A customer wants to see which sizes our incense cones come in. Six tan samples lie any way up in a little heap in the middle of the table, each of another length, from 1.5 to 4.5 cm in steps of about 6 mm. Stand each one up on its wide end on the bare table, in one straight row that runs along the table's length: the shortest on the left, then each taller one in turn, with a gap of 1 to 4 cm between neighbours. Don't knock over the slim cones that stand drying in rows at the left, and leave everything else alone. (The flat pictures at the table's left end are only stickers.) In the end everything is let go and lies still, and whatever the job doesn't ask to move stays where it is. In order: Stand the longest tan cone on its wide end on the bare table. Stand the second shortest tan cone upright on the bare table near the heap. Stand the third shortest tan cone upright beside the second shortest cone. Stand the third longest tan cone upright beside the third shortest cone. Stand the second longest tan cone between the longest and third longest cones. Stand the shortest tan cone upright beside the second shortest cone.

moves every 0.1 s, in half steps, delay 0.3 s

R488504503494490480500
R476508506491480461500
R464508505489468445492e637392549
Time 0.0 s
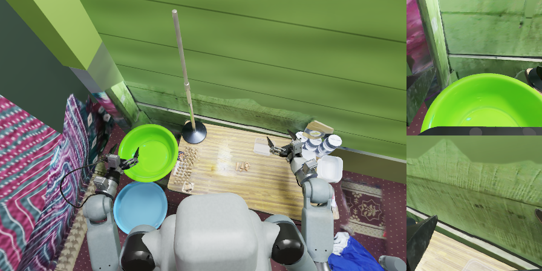C568 R580742355469527591595501532102e603750201 L412744344516529594599498483102e415753188

R458514504487462437492e648358568
R454520498490456433490
R453524492492452432495
R453528488494450434493
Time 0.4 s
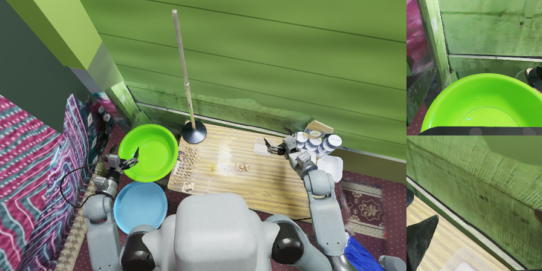C568 R575743357465543583584476548098e620738209 L412744344516529594599498483101e415753188

R453528486496446434495e554380598
R450532478498442434493e538394597
R450536474501440436495
R447542466501436438493
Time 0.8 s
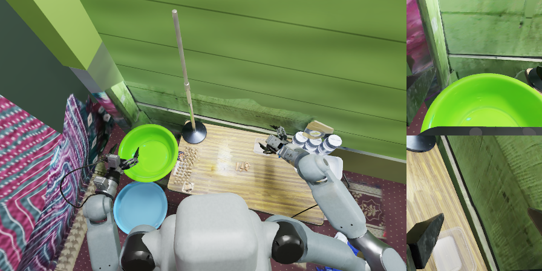C568 R565748355465564568542446573089e639712227 L412744344516529594599498483101e415753188

R446544460503436438495
R446546454501436438493
R445550444497436438495
R451552442495436438493
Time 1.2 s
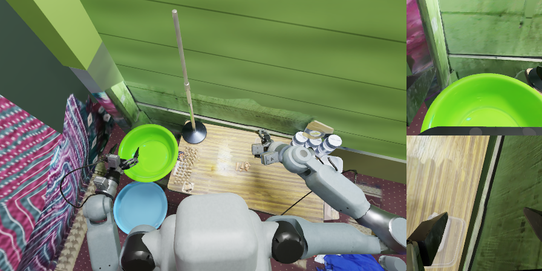C568 R555755351473579555479439577082e643693249 L412744344516529594599498483101e415753188

R453556438493438438495
R457554437489442441500
R461552437487446445500
R472538456491462461500
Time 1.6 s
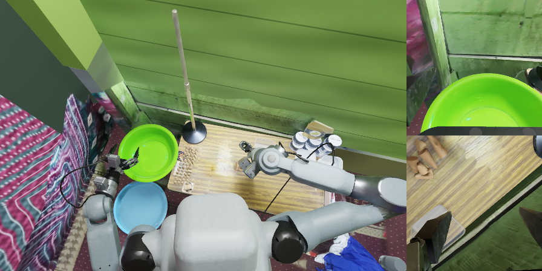C568 R545765341489589545425463554074e635675277 L412744344516529594599498483101e415753188

R482526471492476475500
R493512489495490486500
R498504498
hold
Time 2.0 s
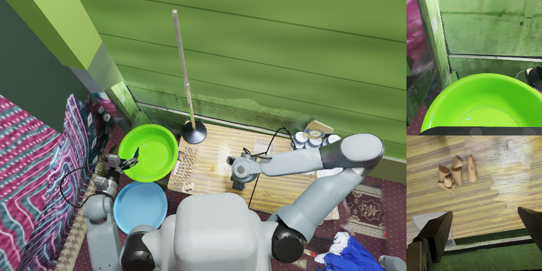C568 R538774329507593537404496527073e614662304 L412744344516529594599498483101e415753188

hold
hold
R504530502506498499460
R508560505512498497460
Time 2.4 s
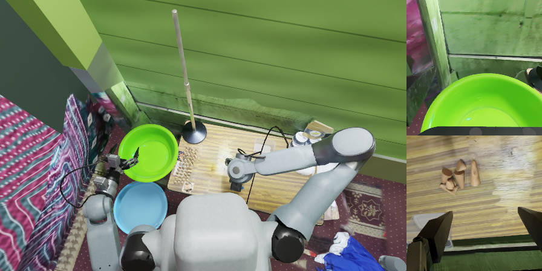C568 R537775329509593536403500524073e609661308 L412744344516529594599498483101e415753188

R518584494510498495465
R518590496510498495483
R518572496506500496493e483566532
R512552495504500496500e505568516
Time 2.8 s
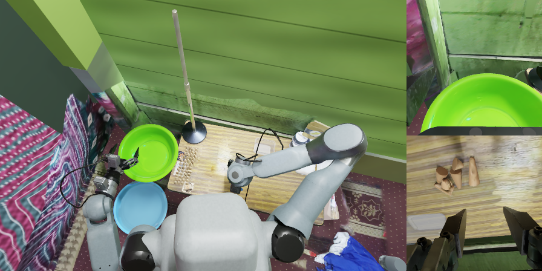C568 R538782331509590543403499524038e606665312 L412744344516529594599498483101e415753188

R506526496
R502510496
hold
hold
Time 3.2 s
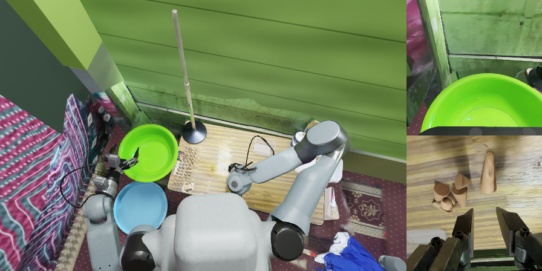C568 R540795331511587547403500523026e602675318 L412744344516529594599498483101e415753188

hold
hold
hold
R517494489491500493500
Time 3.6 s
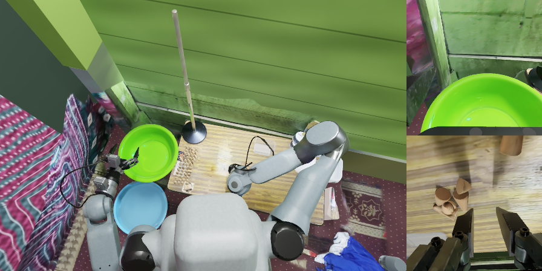C568 R540795331511587547403500523026e602677319 L412744344516529594599498483101e415753188

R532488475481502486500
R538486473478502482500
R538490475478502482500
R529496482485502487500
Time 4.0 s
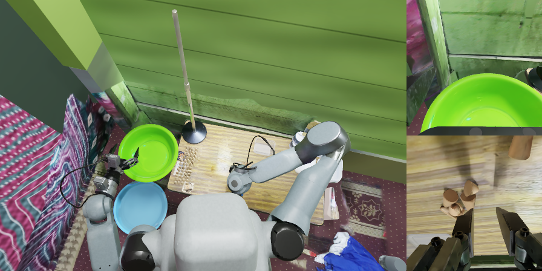C568 R543795328515589542403506523026e603676318 L412744344516529594599498483101e415753188

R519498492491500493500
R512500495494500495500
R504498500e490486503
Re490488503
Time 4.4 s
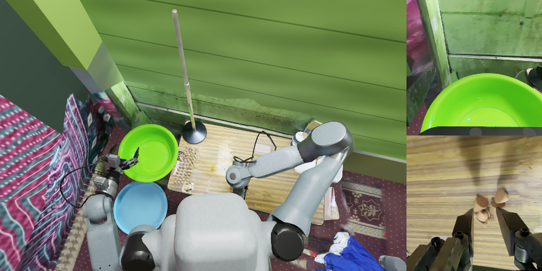C568 R550794323525592530404519522026e603673317 L412744344516529594599498483101e415753188

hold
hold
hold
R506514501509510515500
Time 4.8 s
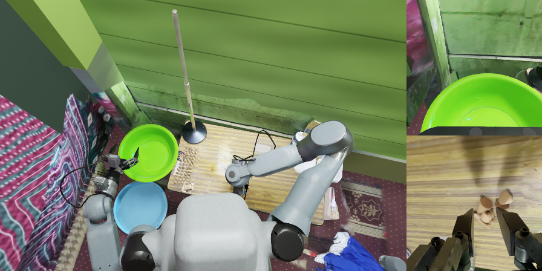C568 R551794323527592528405521522026e604672316 L412744344516529594599498483101e415753188

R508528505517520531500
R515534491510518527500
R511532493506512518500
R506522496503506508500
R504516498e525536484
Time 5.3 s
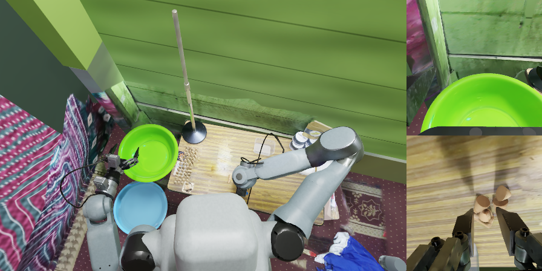C568 R551797325517592534405506531026e611675311 L412744344516529594599498483101e415753188

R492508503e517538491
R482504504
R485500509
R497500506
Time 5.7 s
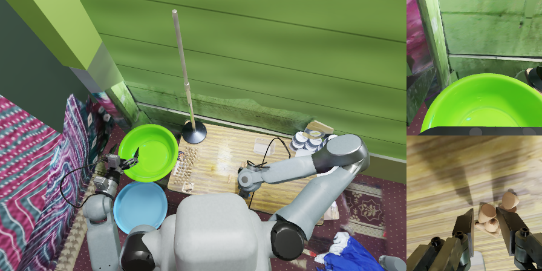C568 R553801325513592536406500535026e617680307 L412744344516529594599498483101e415753188

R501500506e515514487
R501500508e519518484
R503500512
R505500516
